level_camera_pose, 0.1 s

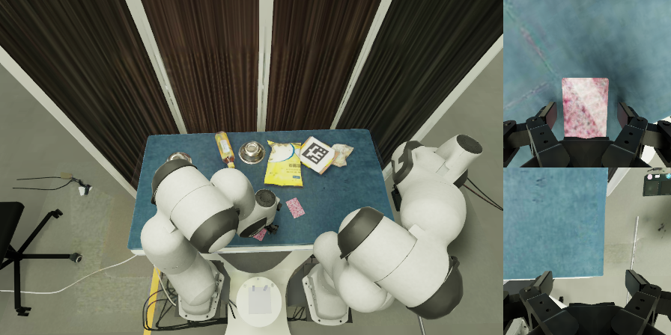R 583 940 408, 0 100 0, 100 0 3, 85. L 40 1168 342, -1 100 -1, 88 1 -47, 71. Camera 1189, 0 88 48, 100 0 0
R646735352500600500600500503085 L510792336499600499588501453071

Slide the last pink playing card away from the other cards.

R646735352501600500600499503085 L513780339499600499588501452085
